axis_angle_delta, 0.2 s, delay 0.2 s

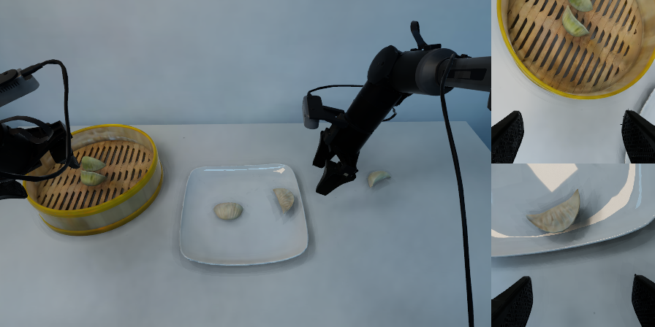R 389 -155 73, -8 38 -92, 98 -12 -14, 75. L 295 281 187, 45 2 -89, 48 -85 22, 74. Camera -27 -13 513, 72 0 -70, -1 -100 -2

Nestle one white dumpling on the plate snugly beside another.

right position: -1.1 3.3 -0.3; rotation: 0.48 -0.37 0.79 13.3; gripper: 7.5
left position: -2.5 2.5 0.1; rotation: 0.05 -0.73 0.69 6.7; gripper: 7.5
